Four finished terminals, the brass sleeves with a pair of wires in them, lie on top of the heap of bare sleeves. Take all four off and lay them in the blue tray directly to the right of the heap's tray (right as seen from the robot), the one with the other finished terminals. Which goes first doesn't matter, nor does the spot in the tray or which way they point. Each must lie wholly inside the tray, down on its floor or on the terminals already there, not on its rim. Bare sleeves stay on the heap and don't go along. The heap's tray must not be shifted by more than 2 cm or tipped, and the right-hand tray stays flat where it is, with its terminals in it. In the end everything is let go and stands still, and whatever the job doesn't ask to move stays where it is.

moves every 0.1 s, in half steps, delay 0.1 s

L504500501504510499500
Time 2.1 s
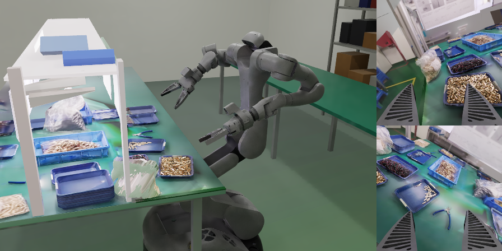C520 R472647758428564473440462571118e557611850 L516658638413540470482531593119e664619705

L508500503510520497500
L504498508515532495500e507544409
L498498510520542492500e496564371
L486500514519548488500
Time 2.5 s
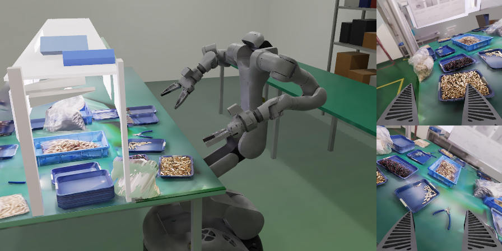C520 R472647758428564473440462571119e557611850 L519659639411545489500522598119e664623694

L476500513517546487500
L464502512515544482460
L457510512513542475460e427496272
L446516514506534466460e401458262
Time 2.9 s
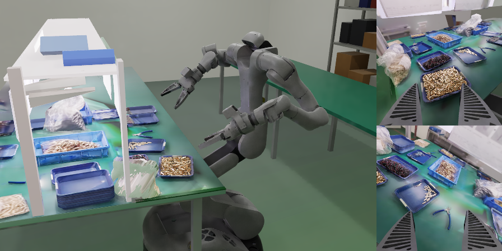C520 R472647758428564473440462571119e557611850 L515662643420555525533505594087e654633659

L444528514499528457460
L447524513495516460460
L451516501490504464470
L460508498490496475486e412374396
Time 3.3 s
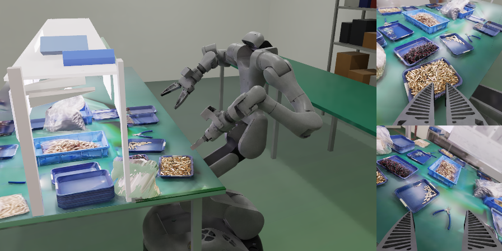C520 R472647758428564473440462571119e557611850 L505668651446574540548489587015e630621620

L472512488487492478500e432362418
L481520495487488476500e426362433
L483522494484484473500e414366443
L482520491482478472500e401376451
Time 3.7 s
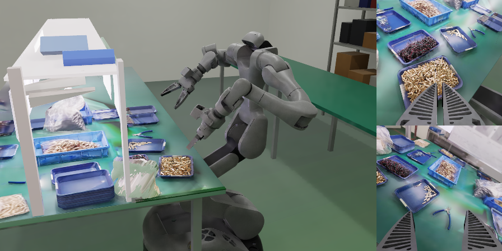C520 R472647758428564473440462571119e557611850 L501672654454581536545486588011e617605608

L478514484480472472500e393380459
L478512477480460474500e391398467
L477506470477450475500e392422476
L484504469479444475500e404444482
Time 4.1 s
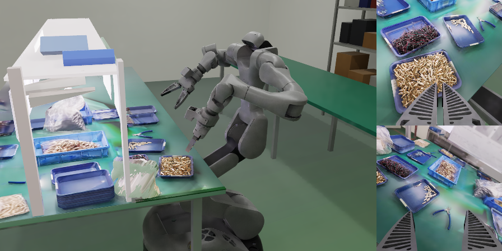C520 R472647758428564473440462571119e557611850 L500677659461588527533486593011e603593602

L491504467479442475500e412434485
L496502469482446481500e426414488
L493490468483450488500e436392490
L487480470485454495500e443380494
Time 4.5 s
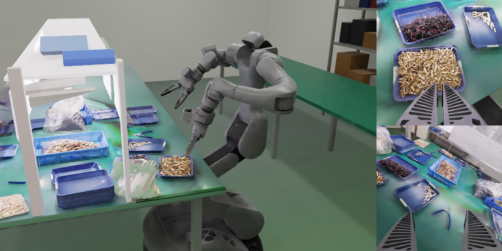C520 R472647758428564473440462571119e557611850 L500681659468594514511489599011e592586601

L486476474488454498500e442374502
L485474476489448500500e434360512
L485474476489444502500e416338527
L485474471485432505500e393326549
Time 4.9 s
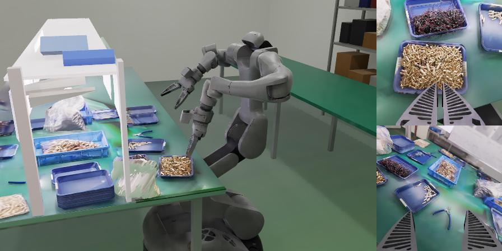C520 R472647758428564473440462571119e557611850 L501683661471595507494491599011e582573601

L488476457481422506500e374320571
L488476438476414508500e358326598
L489476424473412511500e352352616
L494480423473420511500e363390620
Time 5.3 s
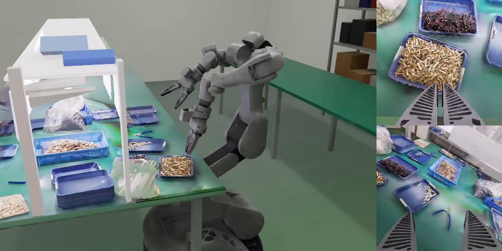C520 R472647758428564473440462571119e557611850 L500682665471596497464492593011e565556608

L499486432473428511500e374426618
L499488451480446510500e403458597
L501494473485466507500e432484569
L496496494494488504500
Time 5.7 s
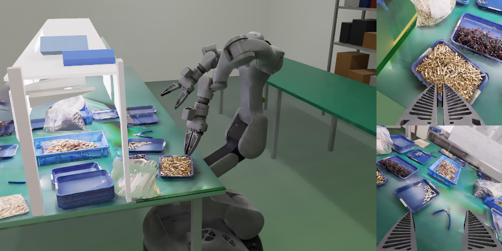C520 R472647758428564473440462571119e557611850 L498680656471592472429499571011e547544624

L506502502
L504502499
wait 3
L490508486
L478516473
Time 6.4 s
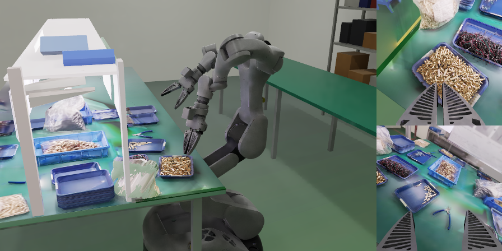C520 R472647758428564473440462571119e557611850 L498680656472592472429500570011e544544626

L462526459500496500500
L452530451
L467530467
L486528486
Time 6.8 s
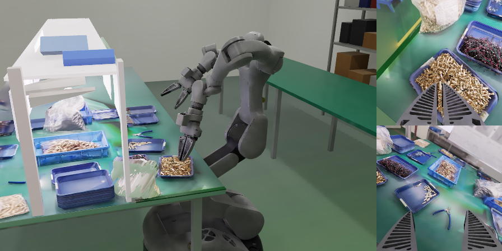C520 R472647758428564473440462571119e557611850 L491686647473592471427500568011e545547624

L494524498
L497520501
L497514501
L496510499
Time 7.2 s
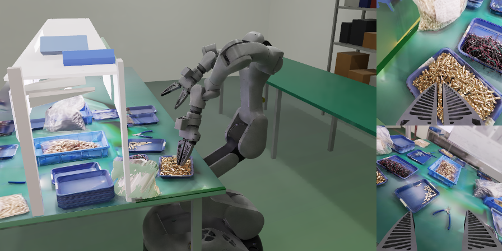C520 R472647758428564473440462571119e557611850 L491690647474592471427500568011e544550624

L494506498
L494504498
L496502499
L496500499
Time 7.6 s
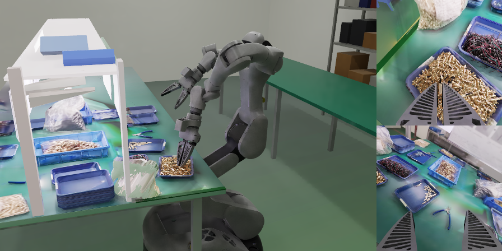C520 R472647758428564473440462571119e557611850 L491691647474592471427500568011e543550624

L496500499500500500496
L496500499
hold
hold
hold
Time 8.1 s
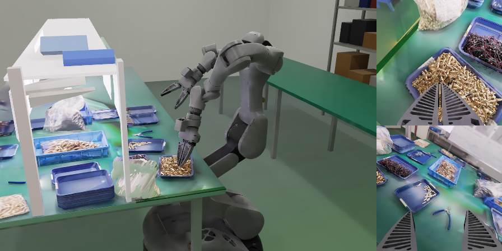C520 R472647758428564473440462571119e557611850 L491691646473592471427500568005e543550624

hold
L497482501
L497464503
L489454513499512502500
L482456525499524502500
L486472516500516500500
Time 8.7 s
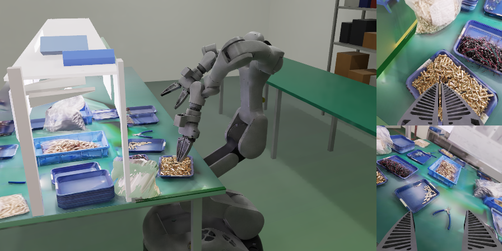C520 R472647758428564473440462571119e557611850 L489684650471592474433500574005e546546624

L492488504
L496496499
L499496497
L499496497
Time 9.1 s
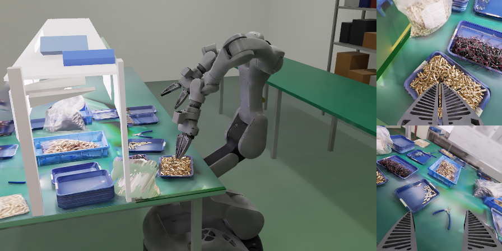C520 R472647758428564473440462571119e557611850 L488683650471592474435500576005e547544624

hold
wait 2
L493498512500506500500
L487494525500512500500
L468492552499524502500
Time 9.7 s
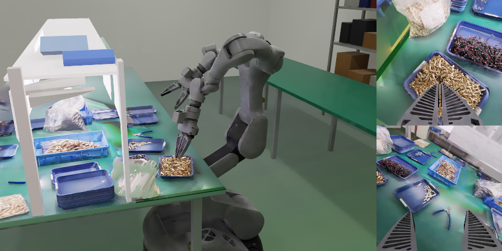C520 R472647758428564473440462571119e557611850 L488682652470592476437500578005e546543626

L454490573499536502500
L454498581500542500500
L454502581500544500500
L454504581498544499500
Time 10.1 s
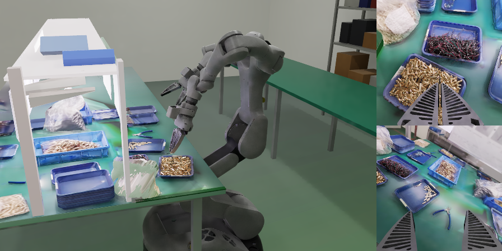C520 R472647758428564473440462571119e557611850 L478681668464592485461499592005e542541631

L456506582498544499500
L456506582500544500500
L457506582500544500500
L456506582498544499500
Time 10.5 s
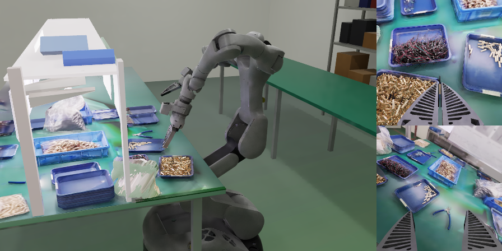C520 R472647758428564473440462571119e557611850 L469681684461592497491499600005e537541639

L457508582498544499500
L459512579498542499500
L462518576498540499500
L469538563500532500500e468544529
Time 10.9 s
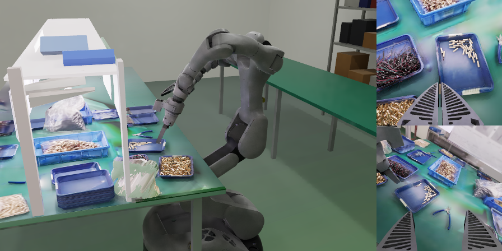C520 R472647758428564473440462571119e557611850 L460683700461592508521500598005e532544647

L475556552500524500500e466560524
L490564533499512497500
L498558523
L500542513
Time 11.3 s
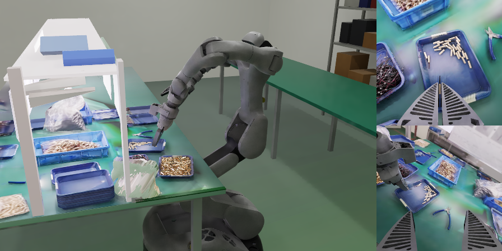C520 R472647758428564473440462571119e557611850 L456692707463592512530500595005e527551652

L499528508
L498514506502500501511
L497508503502502501511
L496504501499500502507
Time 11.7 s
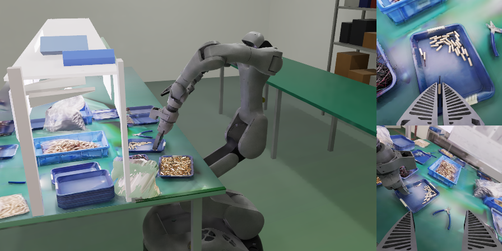C520 R472647758428564473440462571119e557611850 L456696709463592513531500595013e525554653

L499502497
hold
hold
hold
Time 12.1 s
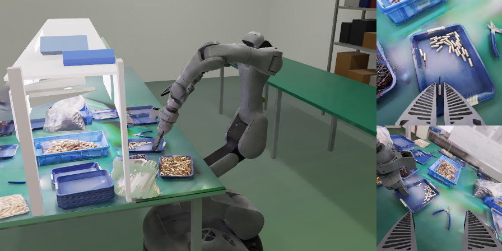C520 R472647758428564473440462571119e557611850 L456696708463592512531500595014e525554653

hold
L501486498
L501470498
L508434484
L518408468500498500500
L535428432500492500500e551454423
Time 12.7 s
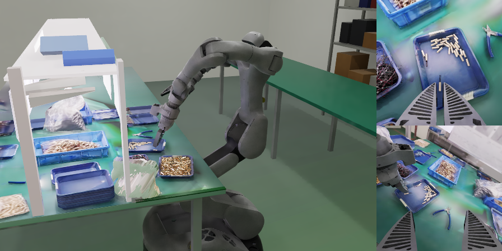C520 R472647758428564473440462571119e557611850 L459686706463592512530500595014e530549648

L551460406500488500500e557476401
L566486394501484498500
L564490393501484498500
L561488397500484500500
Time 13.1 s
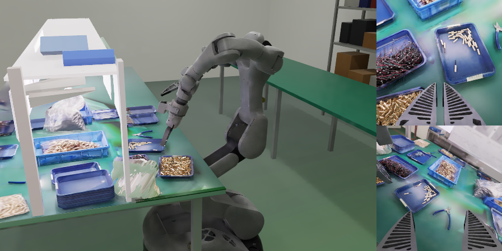C520 R472647758428564473440462571119e557611850 L472683686464593508522500598014e541544631

L559488396500484500500e586508410
L557490401502486501500e592518410
L563500402501486498500
L548508421500488500500
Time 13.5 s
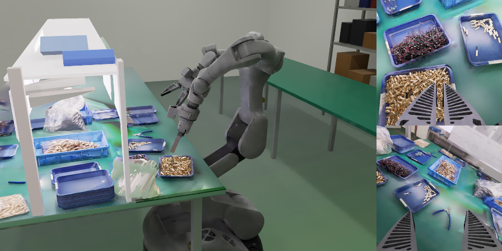C520 R472647758428564473440462571119e557611850 L486683665465594504512500599014e556545616

L533514439501490503500
L522514461
L514510479
L505504491
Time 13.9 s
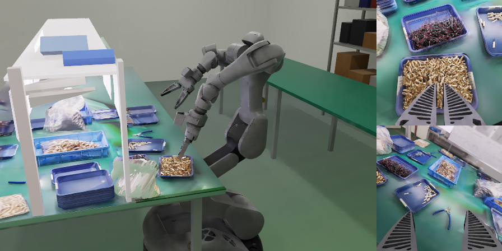C520 R472647758428564473440462571119e557611850 L491686656464593503507500600014e566548610

hold
hold
hold
L499506502
L499516504
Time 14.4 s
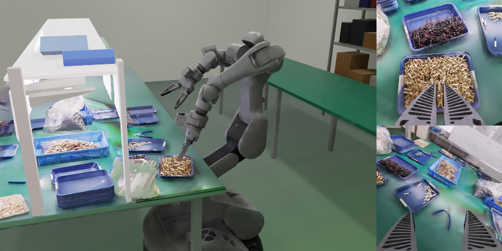C520 R472647758428564473440462571119e557611850 L491687656464593503507500600014e566549609

L499520502
L496518501
L496512499
L498510499
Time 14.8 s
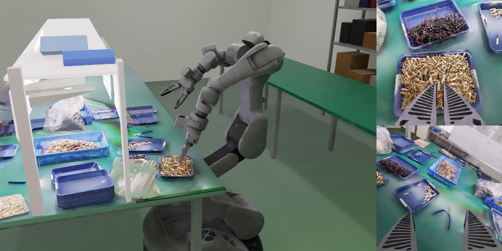C520 R472647758428564473440462571119e557611850 L491690656464593503507500600014e565550609

L496506501
L498506499
L496502499
hold
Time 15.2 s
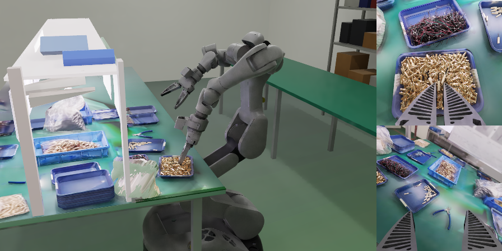C520 R472647758428564473440462571119e557611850 L491691656464593503508500600014e564551610

L496500499500498500492
L498500499500498500492
hold
hold
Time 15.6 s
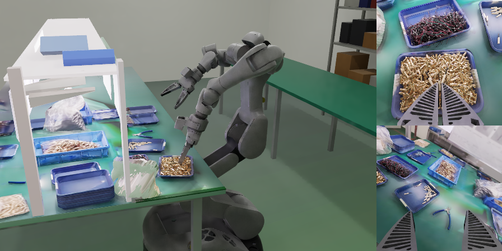C520 R472647758428564473440462571119e557611850 L491691656464593503507500600005e564551610

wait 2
L497482501
L497464501
L489456513500514500500
L480456525500526500500
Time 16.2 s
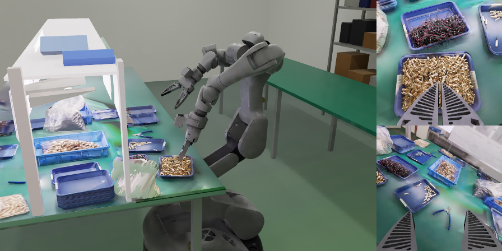C520 R472647758428564473440462571119e557611850 L490686658464593504509499600005e565548610

L486474514497518501500
L496492501497506501500e503500499
hold
L504502499
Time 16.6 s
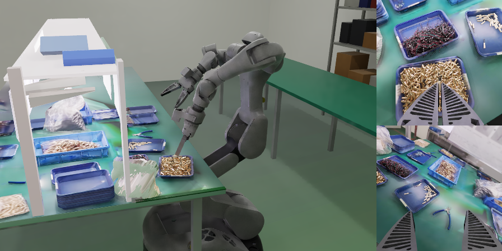C520 R472647758428564473440462571119e557611850 L488682659464593506517500599005e565545611

L504502499
hold
L495496515
L485494529500502500500
L464494565500506500500
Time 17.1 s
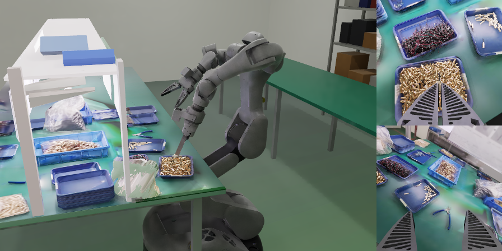C520 R472647758428564473440462571119e557611850 L487682662464593507518500598005e561545614

L448496592500508500500
L442504609498510499500
L442512613499510497500e407522568
L443514617501510498500e413532569
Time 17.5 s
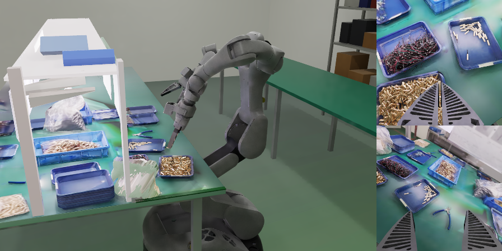C520 R472647758428564473440462571119e557611850 L473679683463593509524500597005e546545625

L452520615499508496500
L452522610499510497500
L449522607498510499500
L465542585501508498500
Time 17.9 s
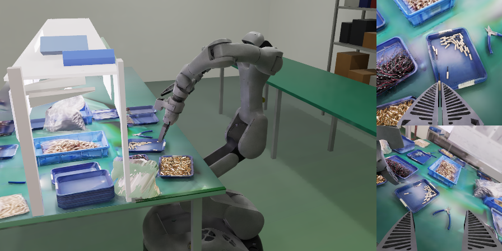C520 R472647758428564473440462571119e557611850 L463682701464593510528500596005e533550638

L475558568501506498500e460556551
L488560540e471556532
L497558525
L500542511
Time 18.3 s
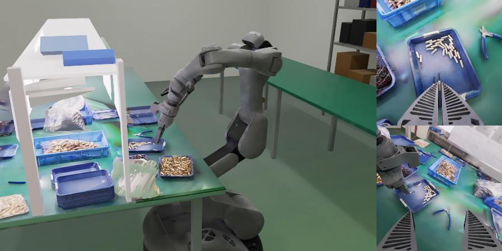C520 R472647758428564473440462571119e557611850 L458692712465593511531500595005e526558648

L501526509
L498512506502500501511
L499508504502500501511
L497504501500500500507
